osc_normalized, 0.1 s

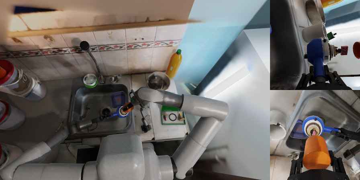R 337 -14 420, 15 33 -93, -56 80 19, 57. L 337 121 274, 33 -90 -26, -15 -33 93, 24. Camera 42 -45 1238, 45 -2 -89, -8 -100 -2

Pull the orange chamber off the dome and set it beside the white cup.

[0.004, -0.003, 0.006, 0.000, 0.000, 0.000, 0.55, 0.000, 0.000, 0.000, 0.000, 0.000, 0.000, 1.00]
